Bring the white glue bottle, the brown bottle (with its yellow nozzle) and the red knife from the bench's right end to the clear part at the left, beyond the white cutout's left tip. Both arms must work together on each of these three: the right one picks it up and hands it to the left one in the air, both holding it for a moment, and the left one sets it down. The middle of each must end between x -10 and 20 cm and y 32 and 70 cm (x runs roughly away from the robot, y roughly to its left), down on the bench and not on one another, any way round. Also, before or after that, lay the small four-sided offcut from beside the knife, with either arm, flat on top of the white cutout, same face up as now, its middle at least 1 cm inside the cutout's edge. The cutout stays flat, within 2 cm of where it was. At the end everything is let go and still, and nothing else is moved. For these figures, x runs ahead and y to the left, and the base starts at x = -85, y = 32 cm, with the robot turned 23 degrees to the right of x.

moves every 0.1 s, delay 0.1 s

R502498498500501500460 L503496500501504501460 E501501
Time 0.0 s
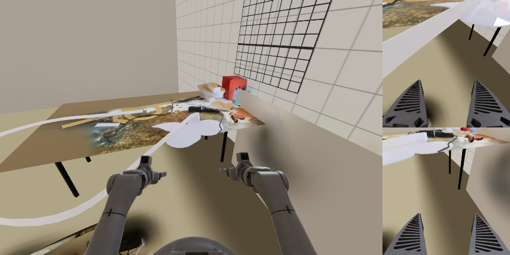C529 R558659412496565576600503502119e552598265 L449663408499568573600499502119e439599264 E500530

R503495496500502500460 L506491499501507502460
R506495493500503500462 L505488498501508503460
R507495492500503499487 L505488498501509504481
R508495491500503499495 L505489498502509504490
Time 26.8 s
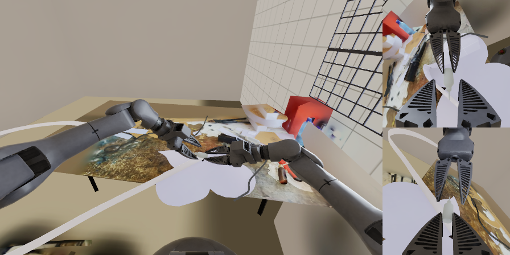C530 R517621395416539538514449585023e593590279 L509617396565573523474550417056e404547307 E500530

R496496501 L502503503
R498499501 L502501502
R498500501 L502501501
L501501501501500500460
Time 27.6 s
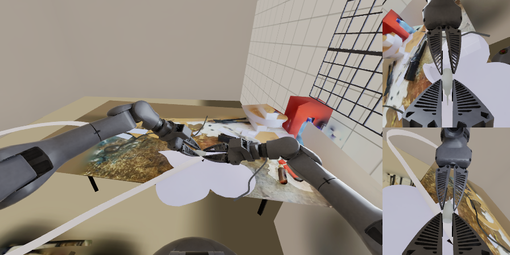C530 R515618395416539538514448584023e593590279 L510618397564573524475550417024e405548307 E500530

L501500500500500500477
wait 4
R500501500500501500540
R500501500500501500540
R500500500500500500533
R500498502501500500508
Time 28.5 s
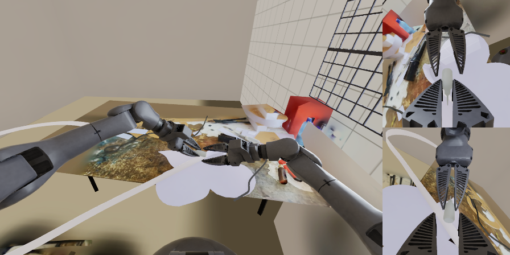C530 R515620395417539539515450585057e593590278 L510618397565573524475550417024e405548307 E500530

R500497502
R499497501
R500497501
R500498501
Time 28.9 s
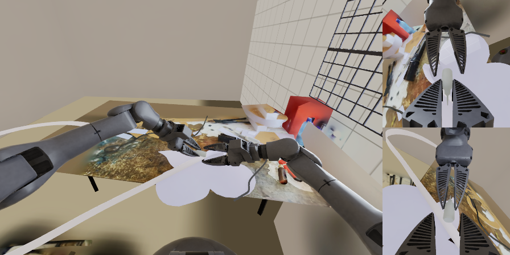C530 R515620395417539539515449585061e594590278 L510618397565573524475550417024e405548307 E500530

R502497499 L497502502
R504495497 L496504504
R504497496 L496504504
R503501495 L497503503
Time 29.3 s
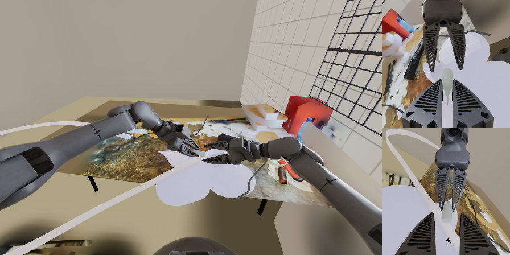C530 R516617395417539539515448584061e594590277 L509619398564573524475549417024e405548307 E500530

R503501494 L497504502
R503501494 L498504502
R503501495 L498504502e499495502
R503501495e508497498 L497504503e499495502
